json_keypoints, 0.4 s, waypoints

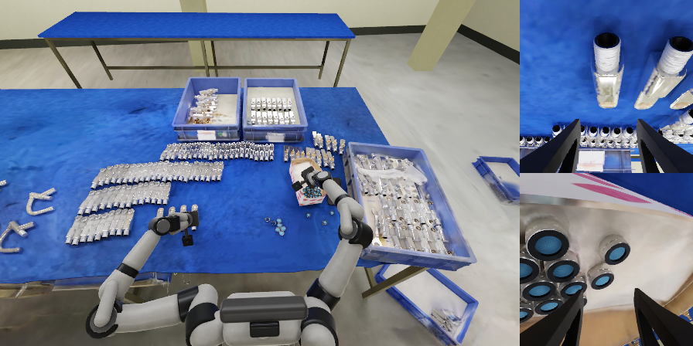R 643 -286 74, 47 -8 -88, 78 49 38, 41. L 430 308 79, 54 6 -84, -11 99 -1, 45. Camera -69 18 1013, 63 -3 -77, -4 -100 2
{"right": {"points": [586.1, -276.9, 179.3, 618.8, -301.2, 62.3, 666.8, -271.0, 85.6]}, "left": {"points": [365.3, 301.5, 180.0, 426.8, 340.5, 79.3, 434.1, 276.0, 79.7]}}

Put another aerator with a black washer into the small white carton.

{"right": {"points": [556.8, -304.7, 239.4, 577.9, -328.7, 119.5, 628.7, -296.9, 138.6]}, "left": {"points": [365.4, 301.7, 180.1, 427.0, 341.3, 79.4, 434.4, 275.5, 79.8]}}
